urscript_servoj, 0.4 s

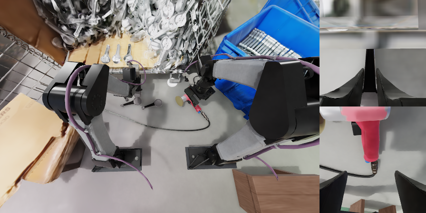R joints 4 109 63 -45 0 -26, 285 -214 89, -2 0 -100, 51 -86 -1, 78. L joints -9 124 52 26 -4 -4, 442 164 22, 70 -3 -72, -5 -100 0, 19. Camera 74 11 641, 32 1 -95, -3 -100 -2
servoj([0.0737, 1.9084, 1.1061, -0.7876, 0.0003, -0.4605]) # right
rq_move(26) # right
servoj([-0.1510, 2.1674, 0.9117, 0.4530, -0.0697, -0.0723]) # left
rq_move(198) # left

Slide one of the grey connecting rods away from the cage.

servoj([-0.2557, 2.1840, 1.0229, 0.2860, -0.3760, -0.4177]) # left
rq_move(255) # left
